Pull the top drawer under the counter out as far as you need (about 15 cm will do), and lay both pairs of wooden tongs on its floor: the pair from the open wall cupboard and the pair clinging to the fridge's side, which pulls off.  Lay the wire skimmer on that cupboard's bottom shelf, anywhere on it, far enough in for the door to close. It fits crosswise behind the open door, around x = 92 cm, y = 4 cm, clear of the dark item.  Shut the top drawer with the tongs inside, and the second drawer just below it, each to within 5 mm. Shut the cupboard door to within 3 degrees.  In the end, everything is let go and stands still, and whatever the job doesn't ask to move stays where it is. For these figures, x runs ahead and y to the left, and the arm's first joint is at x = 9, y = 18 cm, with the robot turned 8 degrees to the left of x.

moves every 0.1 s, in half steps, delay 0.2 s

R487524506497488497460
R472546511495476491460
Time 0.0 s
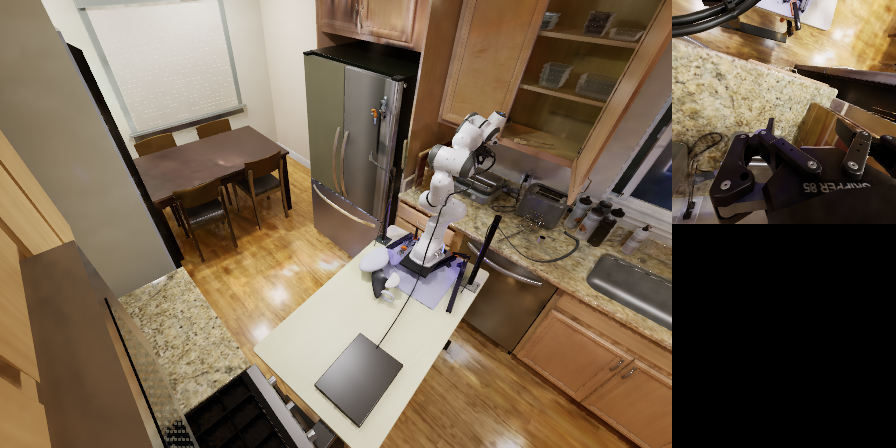C541 R691745673478596517418472550088e626681570

R452584521491458484460
R437612526487444477460
R427630526485436474460
R425638526483430472464
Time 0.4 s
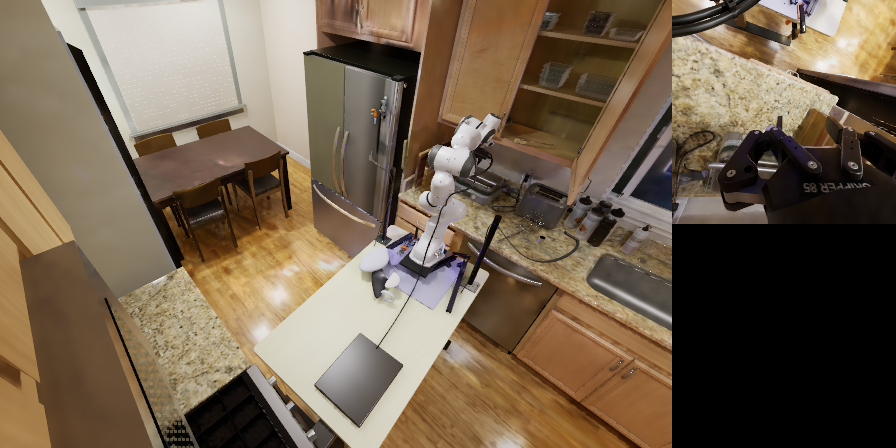C541 R685754675481598511410478537056e627681571

R426638525483428472474
R429638525485428474483
R432636525485428474493
R433636527485428474500
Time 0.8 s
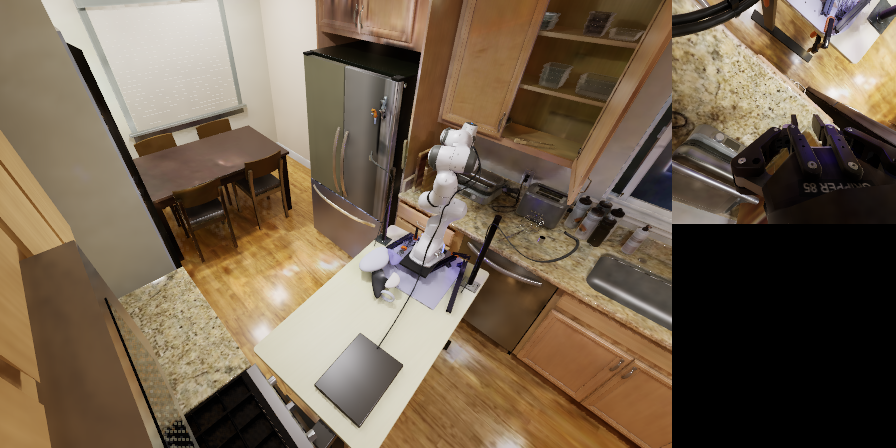C541 R674773679491600499401491509024e628680574

R432636528485428474500
R430638529485428474500
R430646529486432472500
R432656528489436472500
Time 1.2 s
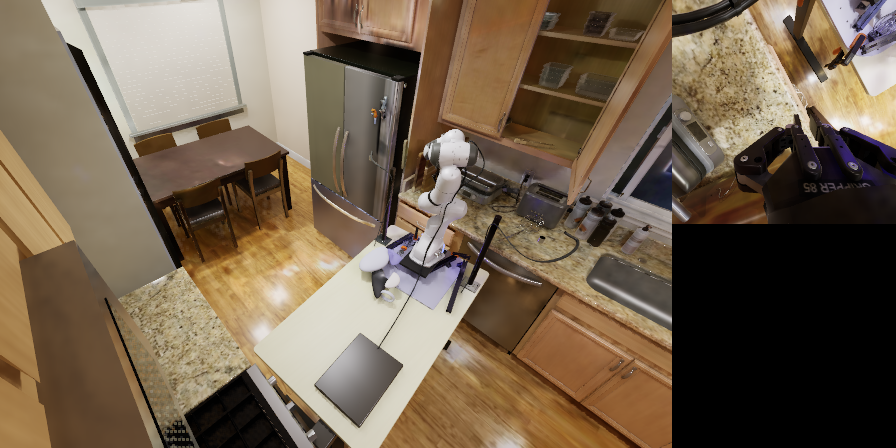C541 R662794683507599491404505474020e631678583

R435664523493448471500
R436670519497458473500
R445666513503472476500
R453660510507482481500
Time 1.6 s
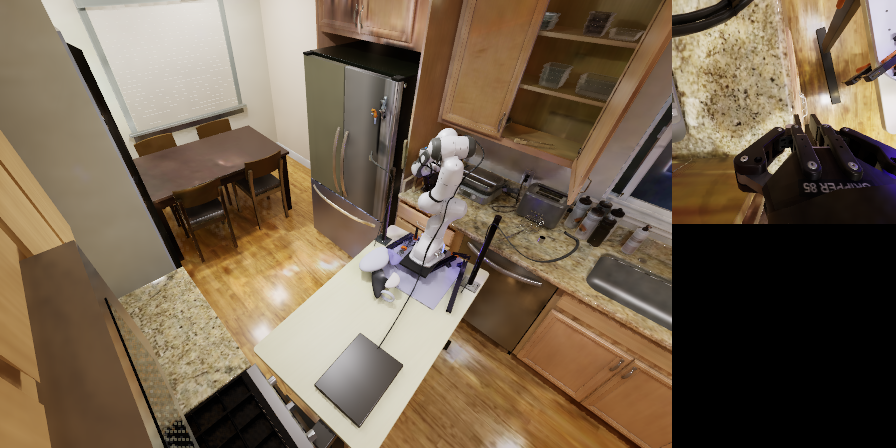C541 R651819687529595493421520441020e635679603

R463654506511492482500
R467652508517498483500
R467654511518502481500
R467658511520502480500
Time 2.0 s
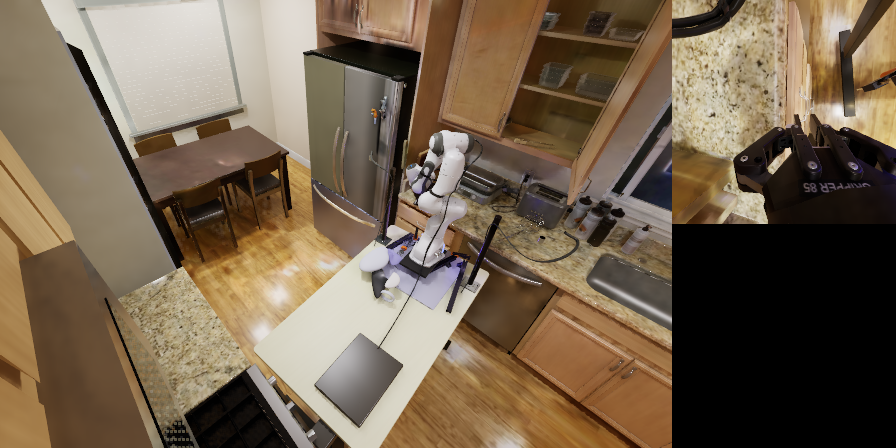C541 R646842685541591500430532436020e641686625

R474638512518504481500
R481616514517504483500
R490574519512502487500
R500538521508502491500
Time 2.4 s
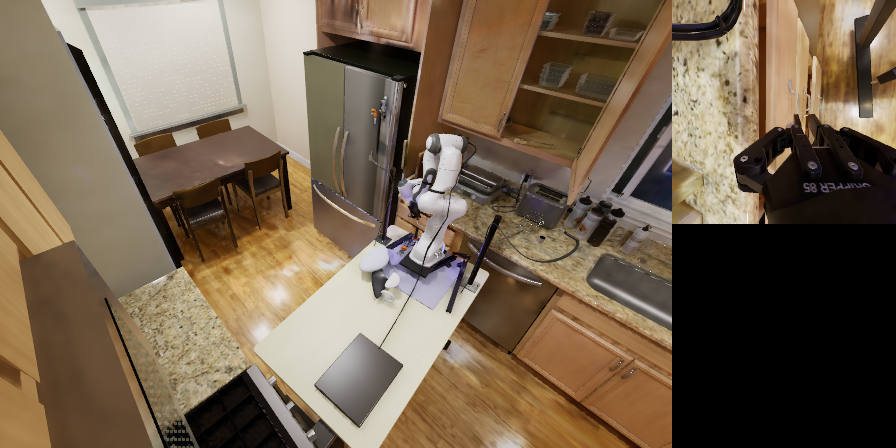C541 R641860684547588507433541438020e643696642

R507512523508500493500
R511498522508500493500
R512494516506500495500
R509494513506500495500
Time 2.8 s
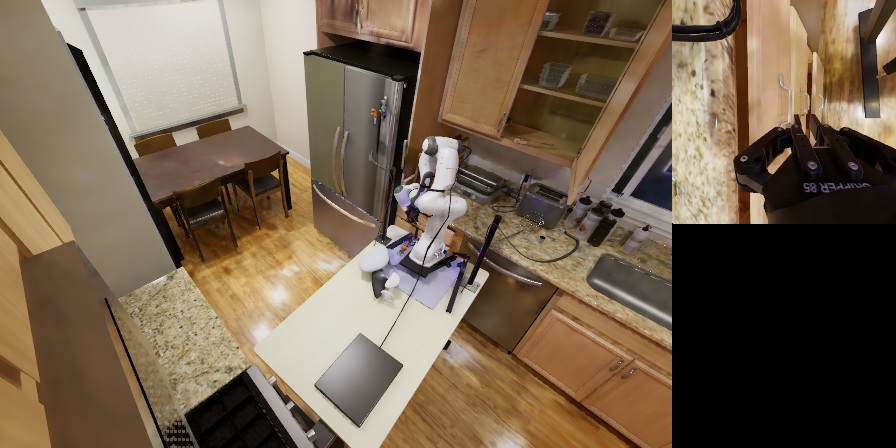C541 R639868684549587508433543440020e641704650

R506494510505500496500
R502496506
R501496502
hold
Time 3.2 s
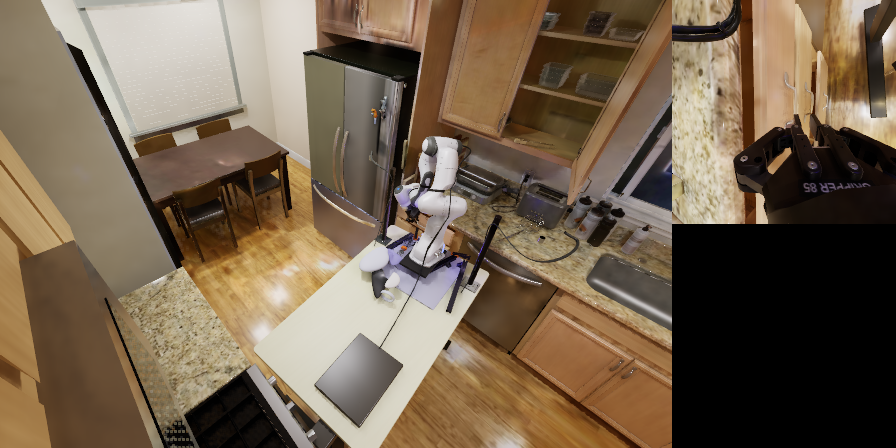C541 R640868686551586510434546441020e641704651

hold
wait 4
R514514501
R528530505
R537546505
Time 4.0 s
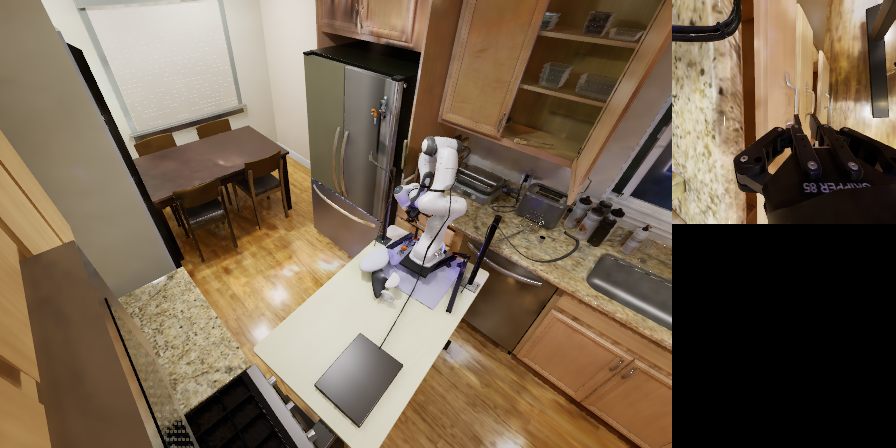C541 R641868686551585510434547441020e641704651

R538564504
R530570503
R521572503497502505500
R515566502495502507500
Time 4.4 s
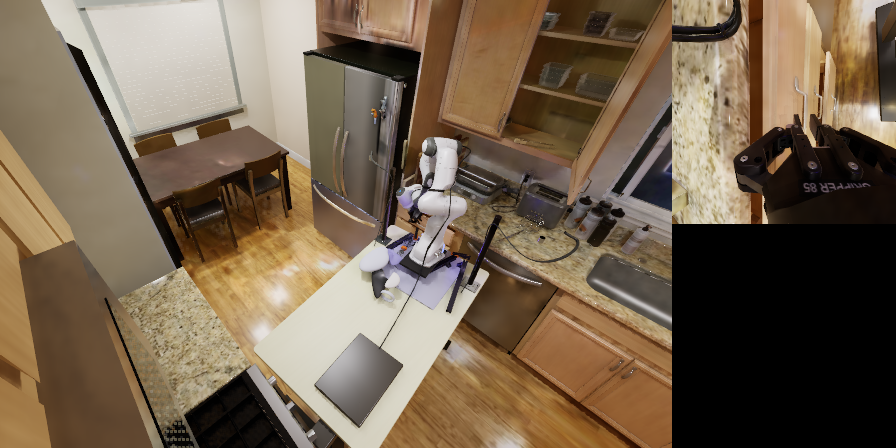C541 R648872687554584512436549441020e642707653

R513562502495502507500
R504548502497502508500
R499538498497502508500
R497528500498502507500
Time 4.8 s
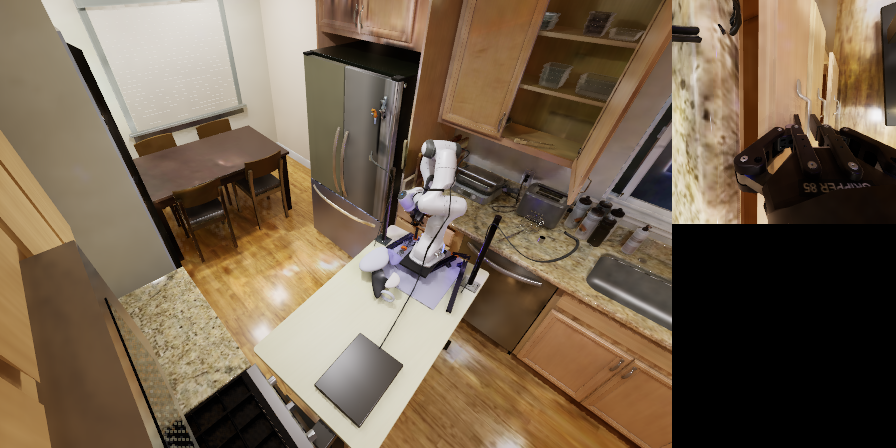C541 R651878688554584512436549441020e643712657

R497522500498502507500
R497520500498504507500
R497518500497504505500
R499516498497502505500
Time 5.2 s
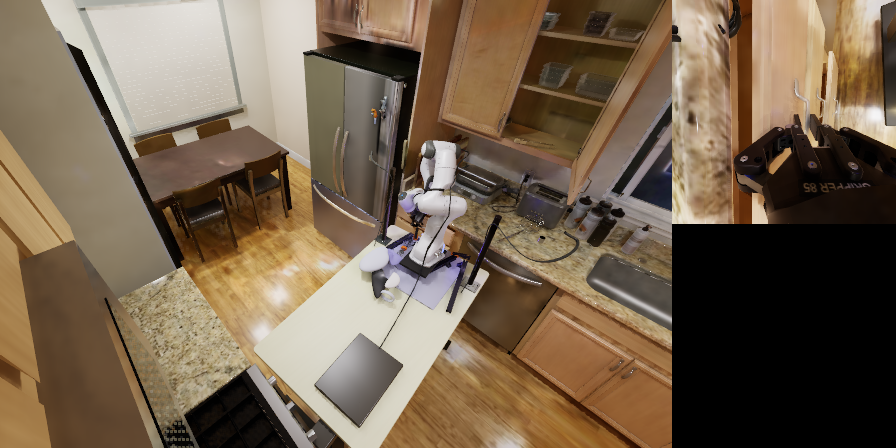C541 R651879688553584512436549441020e644714658

R499514498
R499508498
hold
hold
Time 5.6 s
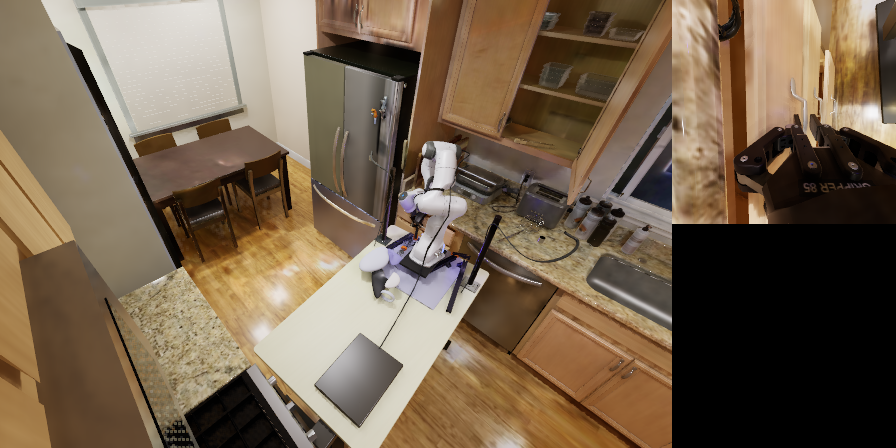C541 R650881688551585510434547441020e645715659

R498496501
R498496501
R498496501
R498496501
R498496501
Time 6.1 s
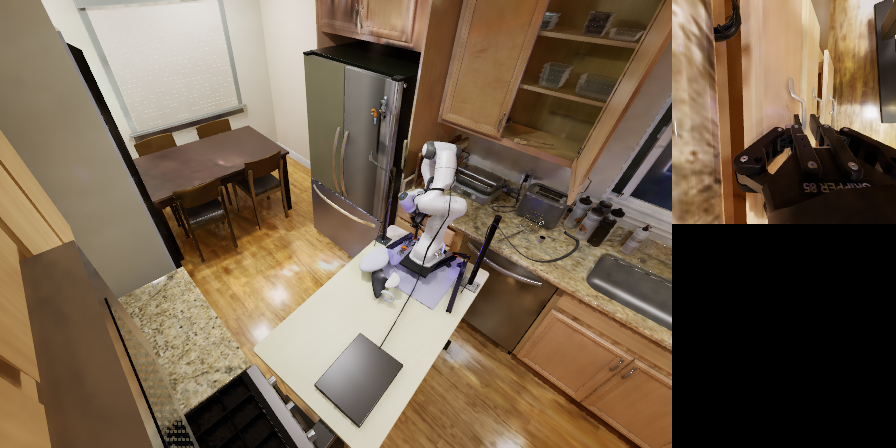C541 R650882688551585510434546441020e645715659

hold
hold
hold
hold
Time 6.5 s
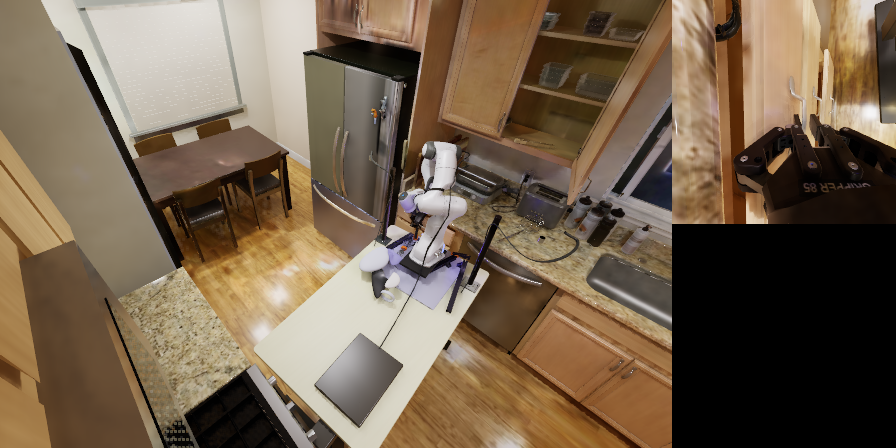C541 R650882688551585510434546440020e645715659

R483496480496502498500
R463496464492504497500
R443496441488508495500
R428498425486508493500
R415500412483508493500
R410500406482508495500
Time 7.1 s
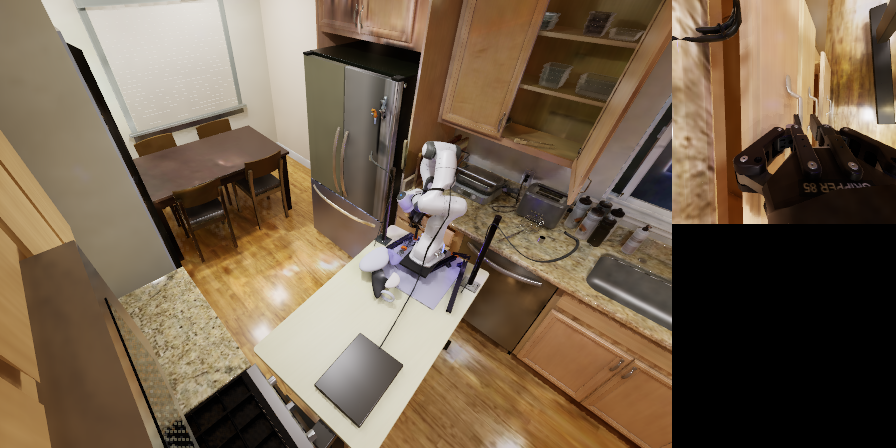C541 R647881686552585507434545441021e644715659

R420492421486506496500
R434482440489504496500
R450450467491500502500
R460416490494500508500
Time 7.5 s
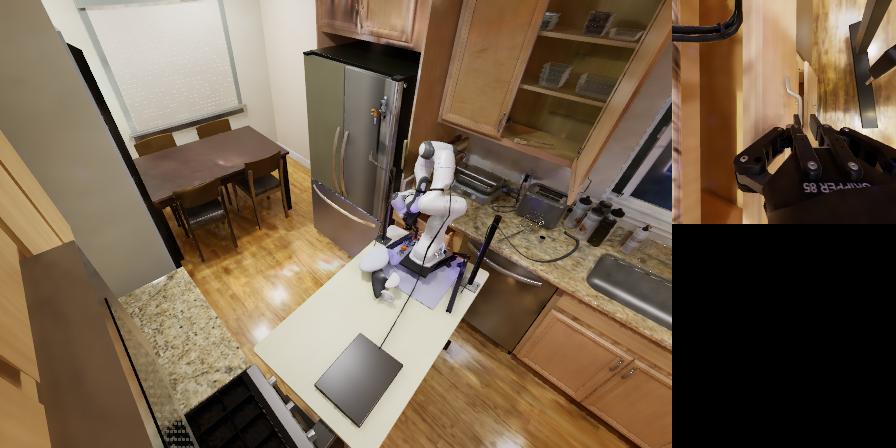C541 R634880676553585499432542440021e639714658

R475372517494496521500
R488340535494494532500
R513346545495494537500
R531366547498496534500
